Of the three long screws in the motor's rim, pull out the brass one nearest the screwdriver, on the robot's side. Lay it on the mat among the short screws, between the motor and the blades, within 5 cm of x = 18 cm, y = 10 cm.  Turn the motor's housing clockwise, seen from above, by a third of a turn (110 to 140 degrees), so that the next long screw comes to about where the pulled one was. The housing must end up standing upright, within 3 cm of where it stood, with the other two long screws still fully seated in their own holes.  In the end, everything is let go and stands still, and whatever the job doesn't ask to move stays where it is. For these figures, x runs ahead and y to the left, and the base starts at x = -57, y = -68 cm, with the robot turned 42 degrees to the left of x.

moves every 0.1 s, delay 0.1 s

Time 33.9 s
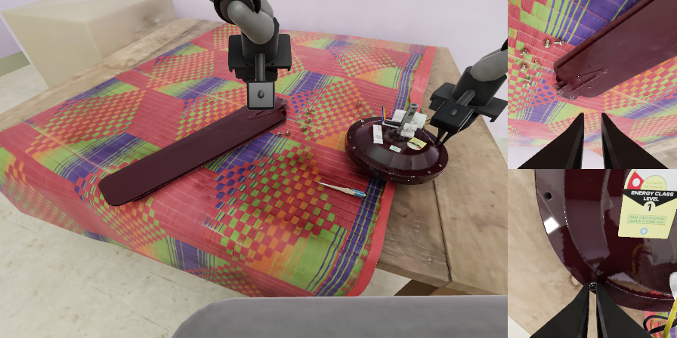C545 R596585347500600501437500577006e608507265 L503563366499589545400500499014e449495280

R497495483501510500495
R498495491501505501495
R497495494501504501495
R495495494501505500495
R495496492500505500495
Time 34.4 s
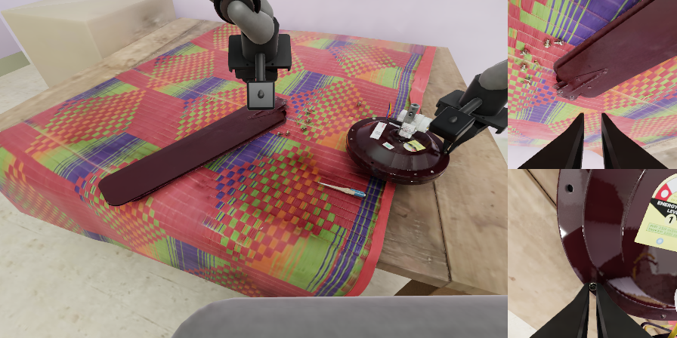C545 R595585341501600501446500584006e609504258 L503563366499589545400500499014e449495280

R494496494500504501495
R495496495501503501495
R495496494501503501495
R495496495500503501495
R495496496500503501495
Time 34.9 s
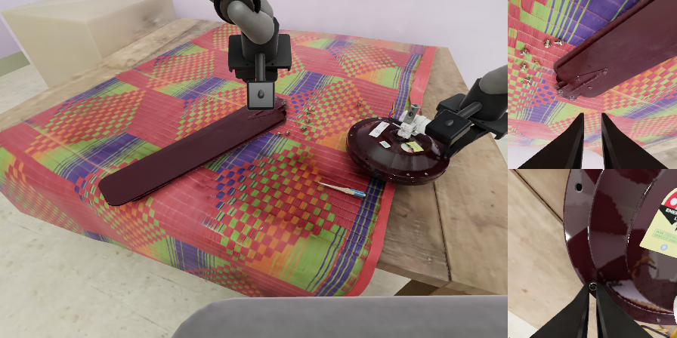C545 R593585338500600500452500587006e609503255 L503563366499589545400500499014e449495280

R496496497
R496496498
R498496500
R498496500
R498496500
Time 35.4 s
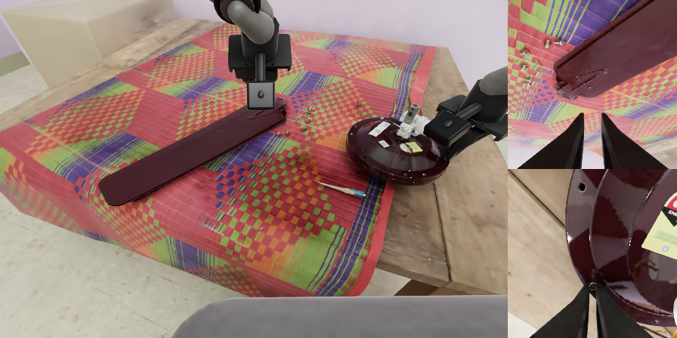C545 R593585337500600500453500588006e609503254 L503563366499589545400500499014e449495280

R498496500
R498497500
R498497500
R498498500
hold
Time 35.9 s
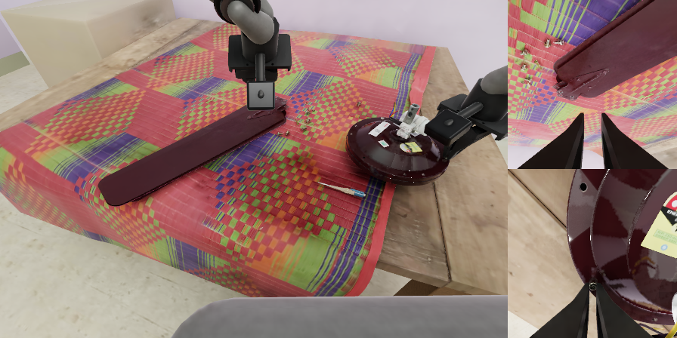C545 R593585337500600501453499588006e609502253 L503563366499589545400500499014e449495280

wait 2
R497500495501504500495
R494500490501507500495
R486500485500511500495
R482500485500514500495
R476500487500514500495
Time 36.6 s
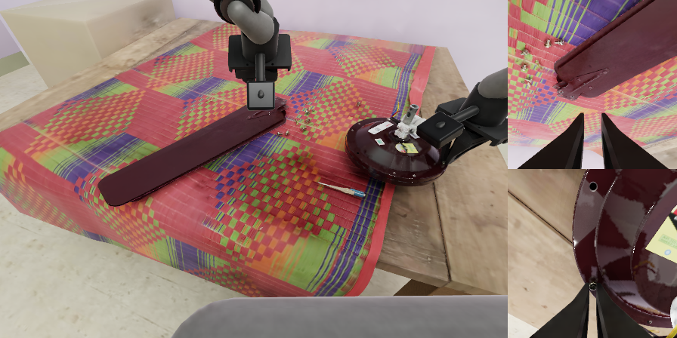C545 R588585332500600500467500594006e609501250 L503563366499589545400500499014e449495280

R474499490501514500495
R473499495501514500495
R472500499501511500495
R479500502501507500495
R483500504502505500495
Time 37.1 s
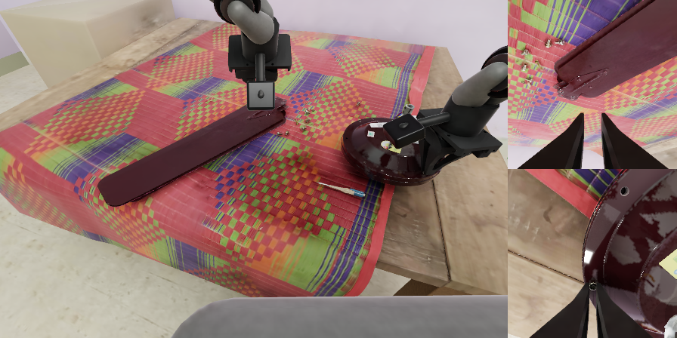C545 R576585327500600499489501599006e607500250 L503563366499589545400500499014e449495280

R486500506502506499495
R485500507502505499495
R486499507502503500495
R491499507502503500495
R494499507502503499495
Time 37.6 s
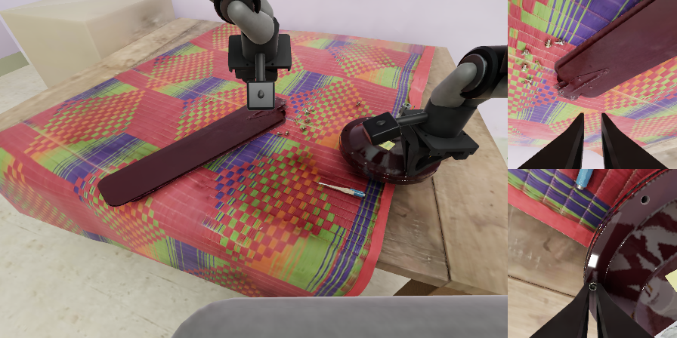C545 R570585327500600499499501600006e606499254 L503563366499589545400500499014e449495280

R497500505
R498500502
R501501500
R502502498
R503501499
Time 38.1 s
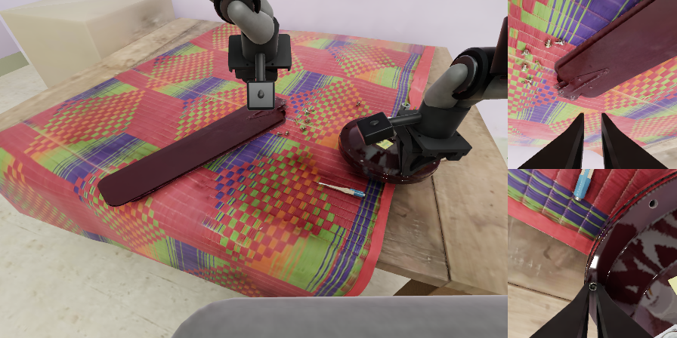C545 R569585327500600500499500600006e605499255 L503563366499589545400500499014e449495280

R503501500
R503501500
R503501501
R503501500
R503501500
R503501500
R502501500
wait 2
R501500500500500500514
R501499500500500500507
R501493500
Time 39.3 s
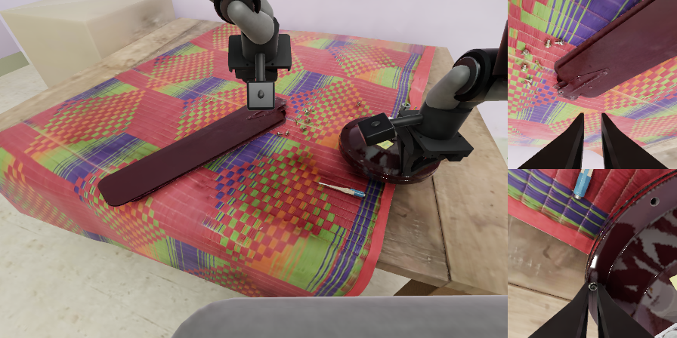C545 R569586327500600501500499600014e606499253 L503563366499589545400500499014e449495280

R500488501
R504467501
R508449500
R521442501503499500500
R533448499503500500500
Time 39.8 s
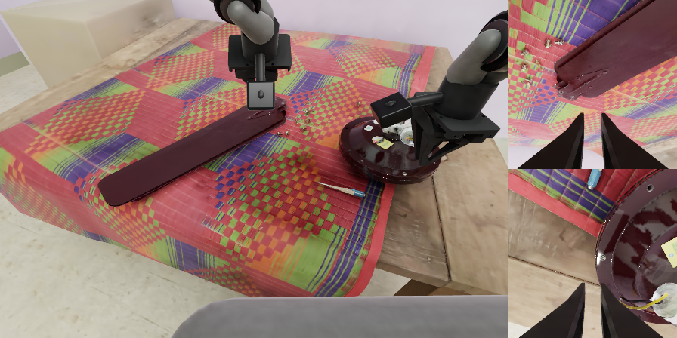C545 R573570325501600499498501600013e606497246 L503563366499589545400500499014e449495280

R540454495
R540454494
R524469498
R508487501
R498497501
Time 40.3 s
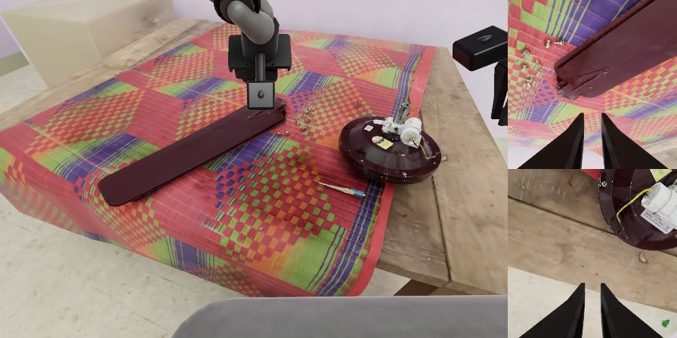C545 R588555323500600501501499600013e607497234 L503563366499589545400500499014e449495280

R497498501
R497498501
R497498501
R498499501
R498499501
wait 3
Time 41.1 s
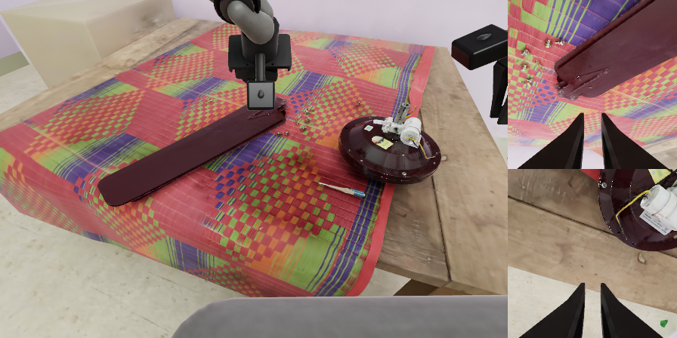C545 R587554323500600501500499600013e607497234 L503563366499589545400500499014e449495280

hold
hold
hold
hold
hold
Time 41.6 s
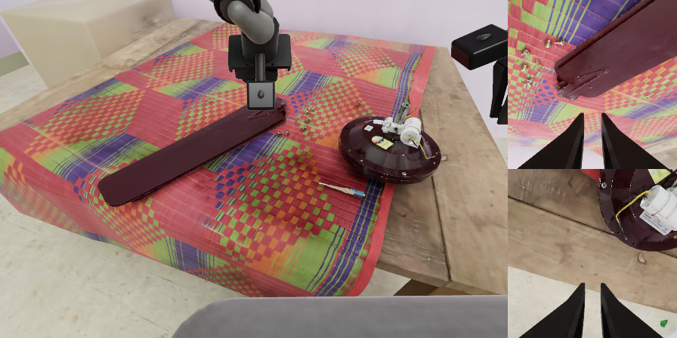C545 R587554323500600501500499600013e607497234 L503563366499589545400500499014e449495280

hold
hold
hold
hold
hold
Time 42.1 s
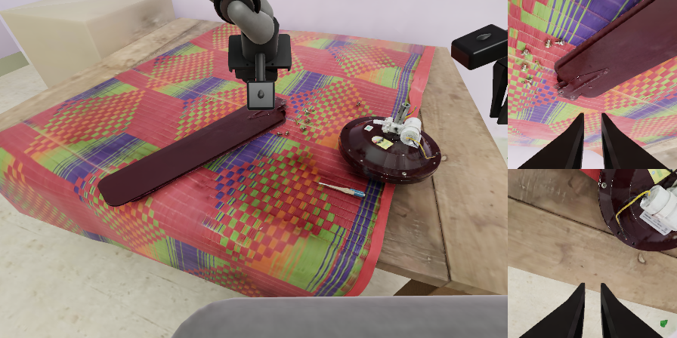C545 R587554323500600501500499600013e607497234 L503563366499589545400500499014e449495280

done
